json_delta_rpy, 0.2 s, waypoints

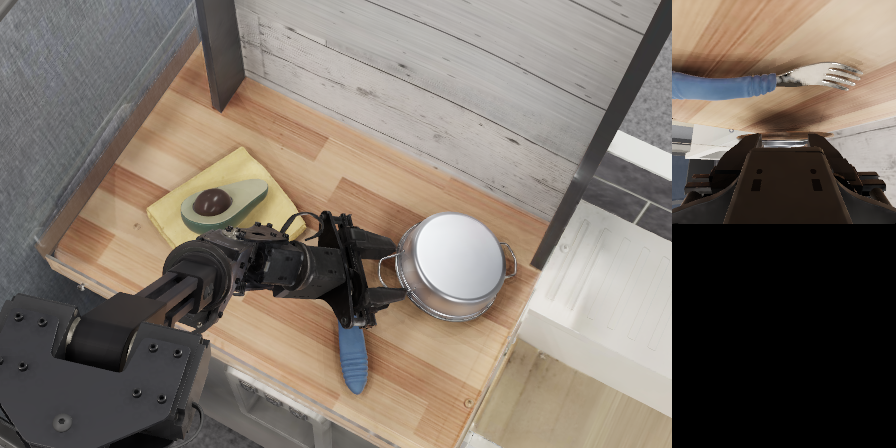R 310 -35 46, 52 -58 -63, 76 65 3, 34. Camera 31 -142 843, 35 19 -92, 48 -88 0

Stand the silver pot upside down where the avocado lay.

{"arm": {"position": {"x": -2.5, "y": -0.4, "z": -8.9}, "rotation": {"roll": 1.2, "pitch": 2.0, "yaw": -0.5}, "grip": 0.00}}
